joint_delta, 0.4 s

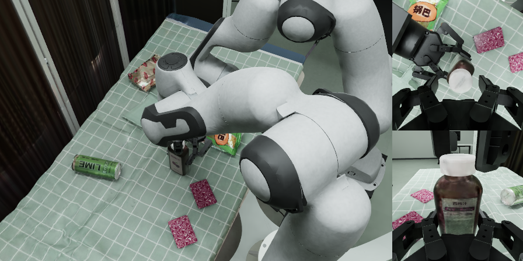R joints 14 28 -3 -138 98 110 150, 418 39 73, 3 95 -31, 100 -3 0, 57. L joints -2 -2 -25 -142 -2 140 76, 419 39 168, 0 0 -100, -56 83 0, 68. Camera 40 574 1183, 29 -48 -83, -86 -51 0

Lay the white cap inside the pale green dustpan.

R500499500499500500500468 L501494500491495505493501
